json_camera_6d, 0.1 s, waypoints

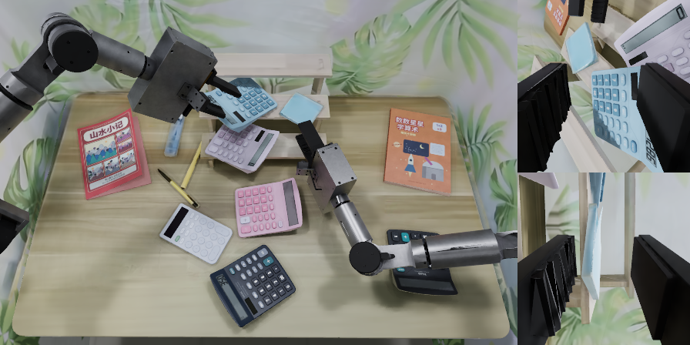R 101 -84 791, -36 -83 42, 2 -46 -89, 36. L -65 -138 700, 68 17 71, -60 68 42, 42. Camera 779, 1 -46 -89
{"right": {"position": [0.101, -0.084, 0.791], "rotation": [-0.934, 0.306, -0.183, 0.023, -0.460, -0.888], "gripper": 0.036}, "left": {"position": [-0.065, -0.138, 0.700], "rotation": [0.417, 0.715, -0.561, -0.604, 0.679, 0.417], "gripper": 0.042}}

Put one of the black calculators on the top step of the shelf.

{"right": {"position": [0.110, -0.056, 0.778], "rotation": [-0.936, 0.313, -0.162, -0.001, -0.462, -0.887], "gripper": 0.036}, "left": {"position": [-0.082, -0.122, 0.705], "rotation": [0.288, 0.750, -0.595, -0.550, 0.638, 0.539], "gripper": 0.041}}
